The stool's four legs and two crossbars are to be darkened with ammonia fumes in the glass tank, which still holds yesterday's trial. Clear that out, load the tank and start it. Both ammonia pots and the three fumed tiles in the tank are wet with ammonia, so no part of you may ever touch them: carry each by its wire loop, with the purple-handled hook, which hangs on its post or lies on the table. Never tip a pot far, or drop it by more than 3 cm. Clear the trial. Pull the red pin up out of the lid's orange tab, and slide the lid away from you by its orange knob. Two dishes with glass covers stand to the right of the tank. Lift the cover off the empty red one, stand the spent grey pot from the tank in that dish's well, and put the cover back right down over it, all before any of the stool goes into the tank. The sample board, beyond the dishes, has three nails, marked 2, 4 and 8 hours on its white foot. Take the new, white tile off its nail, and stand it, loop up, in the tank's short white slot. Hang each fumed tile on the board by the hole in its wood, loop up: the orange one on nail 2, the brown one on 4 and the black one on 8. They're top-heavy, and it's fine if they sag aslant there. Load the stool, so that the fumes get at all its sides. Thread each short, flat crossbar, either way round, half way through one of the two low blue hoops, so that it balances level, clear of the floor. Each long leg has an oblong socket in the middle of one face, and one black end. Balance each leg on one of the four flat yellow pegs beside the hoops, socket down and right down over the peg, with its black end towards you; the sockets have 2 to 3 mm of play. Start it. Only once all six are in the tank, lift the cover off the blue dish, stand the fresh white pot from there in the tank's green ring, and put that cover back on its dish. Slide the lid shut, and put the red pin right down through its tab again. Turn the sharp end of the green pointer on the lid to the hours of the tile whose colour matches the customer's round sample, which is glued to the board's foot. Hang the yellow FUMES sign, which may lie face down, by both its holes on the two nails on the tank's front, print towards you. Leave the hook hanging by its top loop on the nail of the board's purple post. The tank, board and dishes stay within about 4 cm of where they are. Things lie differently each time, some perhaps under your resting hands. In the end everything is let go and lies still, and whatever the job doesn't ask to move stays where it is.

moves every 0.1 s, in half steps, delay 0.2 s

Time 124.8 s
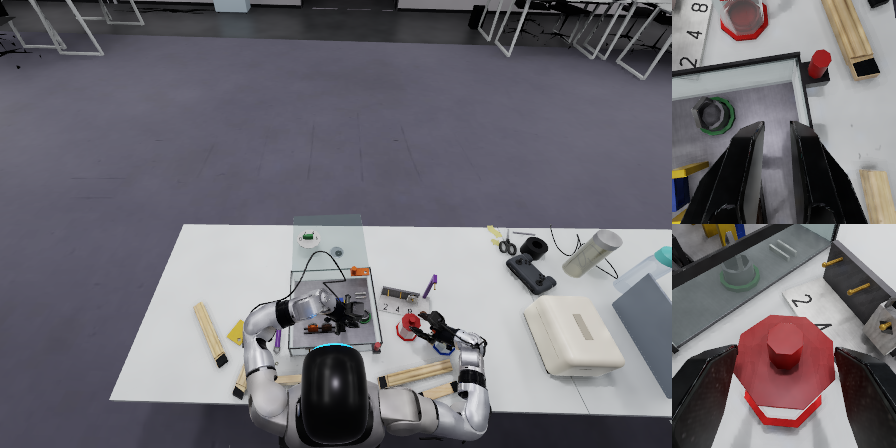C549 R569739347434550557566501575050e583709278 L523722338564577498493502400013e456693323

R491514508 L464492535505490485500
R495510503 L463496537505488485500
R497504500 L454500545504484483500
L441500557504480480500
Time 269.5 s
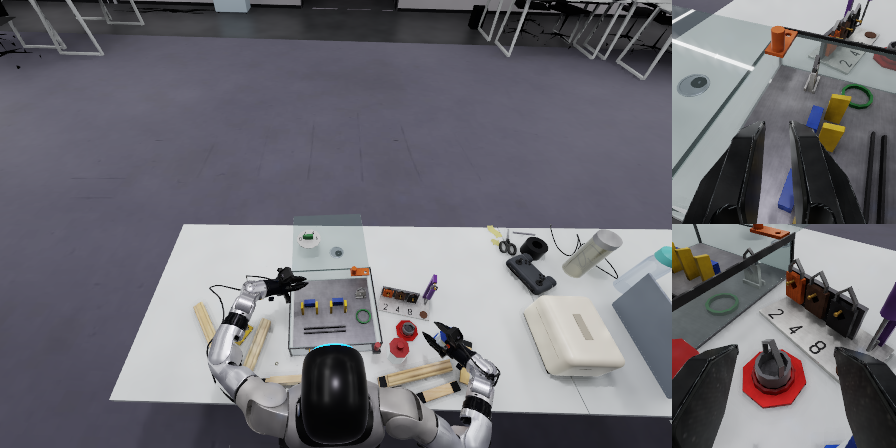C549 R577733338442530576580501560049e579712264 L483723373583538540544500410013e436702309

R466502466
R475502471500496497500
R479506469
R479508469497498497500
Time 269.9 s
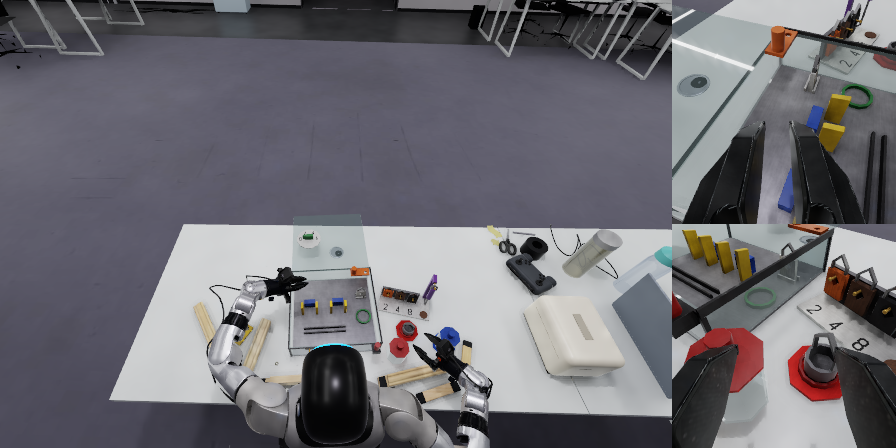C549 R569734330438531572576501565049e576711256 L483723373583538540544500410013e436702309

R482506474
R487506478498498496500
R491506479
R494506482
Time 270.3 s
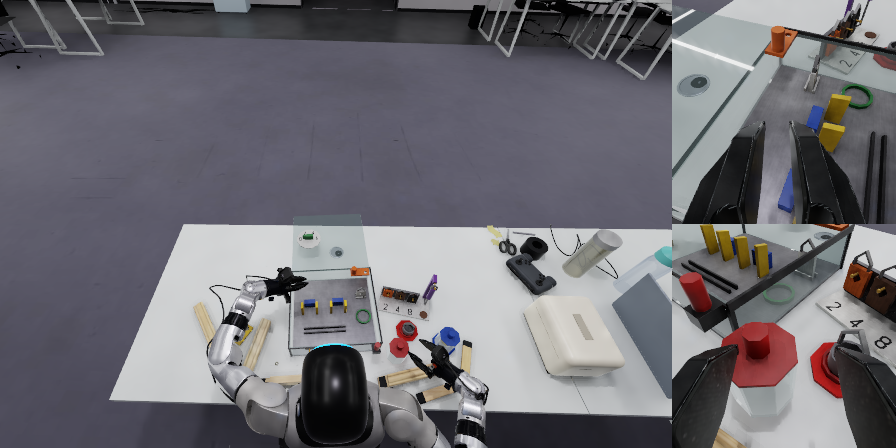C549 R564735326437532570575501567049e574710252 L483723373583538540544500410013e436702309

R494506482
R495506485498500499500
R495506485
R498506487
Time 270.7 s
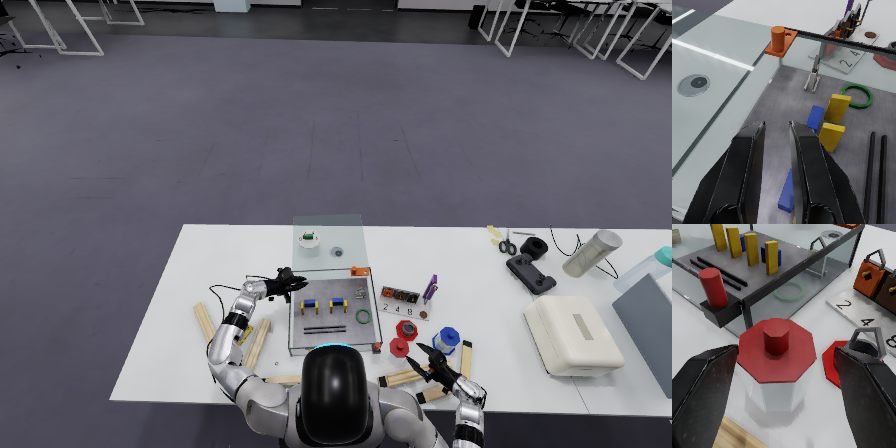C549 R562735323436533570574500568049e573710250 L483723373583538540544500410013e436702309

R501506490
R504506493
R504506493
R504506493
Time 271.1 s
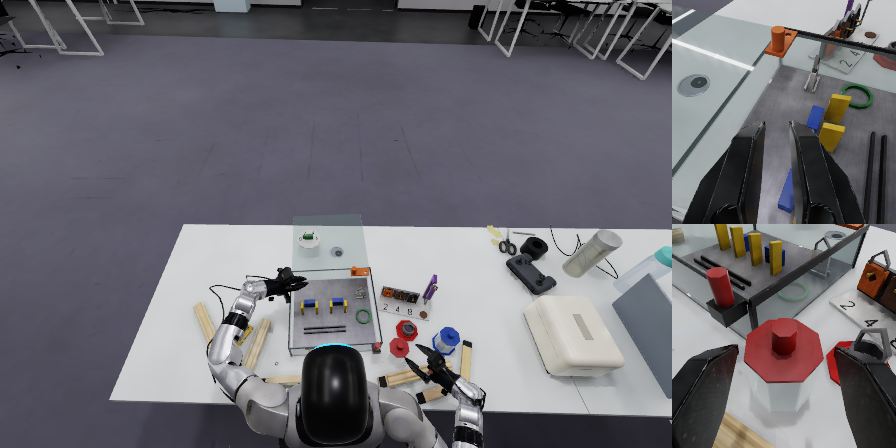C549 R561735322436533569573500568049e572709249 L483723373583538540544500410013e436702309

R504506493
R503504497
hold
hold
hold
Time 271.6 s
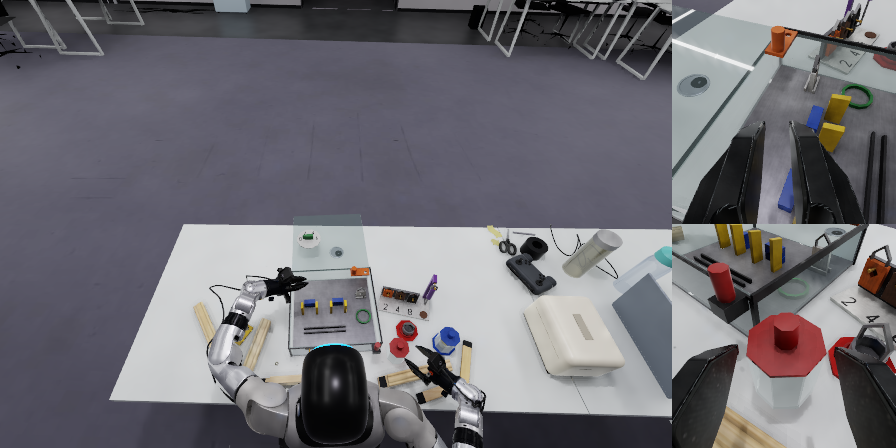C549 R562736322436533569574500567049e572710248 L483723373583538540544500410013e436702309

R491510511
R482518521
R482516518
R481518516
R481518516
R479518519
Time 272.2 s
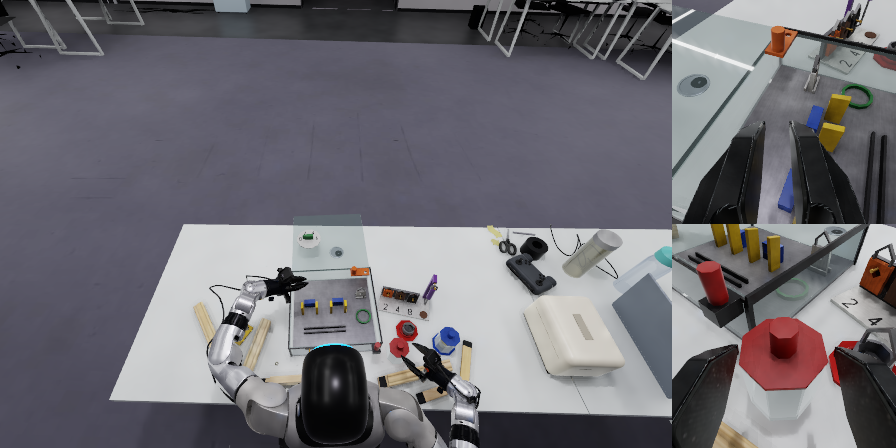C549 R560738324437533570574500567049e572711250 L483723373583538540544500410013e436702309

R485514511
R488512508
R488510508
R488510511
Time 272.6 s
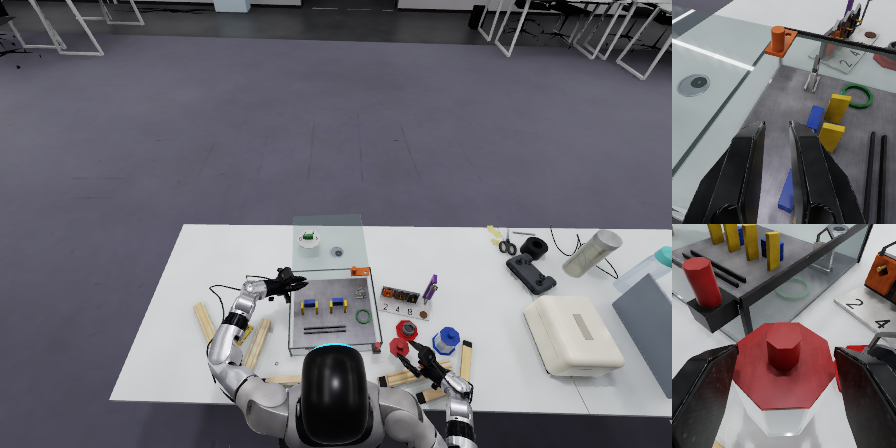C549 R557740327437534570574500567049e572713252 L483723373583538540544500410013e436702309

R487510512
R487510512
R488510508
R490508505
